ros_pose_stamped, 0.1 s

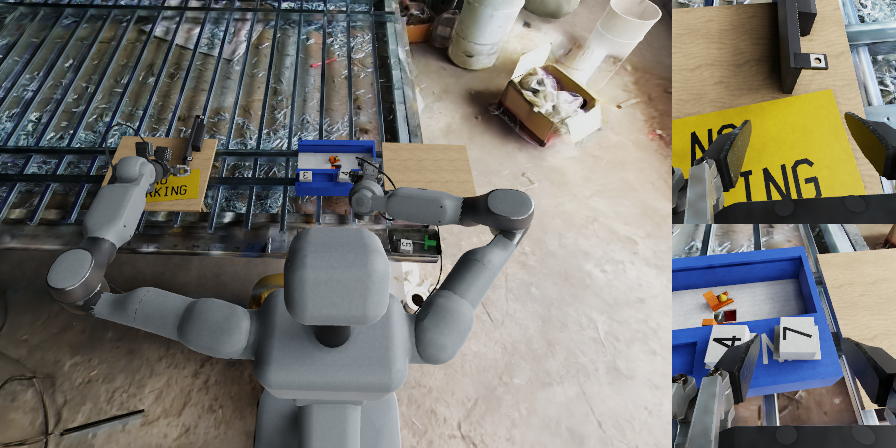R 613 -109 201, 76 -10 -64, -12 -99 1, 68. L 634 555 157, 63 -1 -78, 1 -100 2, 74. Camera -197 8 1206, 51 -1 -86, 2 -100 3
right_pose: {position: {x: 0.6127, y: -0.1088, z: 0.2005}, orientation: {x: 0.904, y: -0.052, z: 0.423, w: 0.030}}
right_gripper: {position: 0.0678}
left_pose: {position: {x: 0.6339, y: 0.5554, z: 0.1566}, orientation: {x: 0.943, y: 0.009, z: 0.331, w: 0.008}}
left_gripper: {position: 0.0741}

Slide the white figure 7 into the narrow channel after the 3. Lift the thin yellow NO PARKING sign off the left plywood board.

right_pose: {position: {x: 0.6130, y: -0.1093, z: 0.2009}, orientation: {x: 0.904, y: -0.051, z: 0.423, w: 0.031}}
right_gripper: {position: 0.0683}
left_pose: {position: {x: 0.6456, y: 0.5916, z: 0.1525}, orientation: {x: 0.946, y: 0.033, z: 0.323, w: -0.002}}
left_gripper: {position: 0.0749}
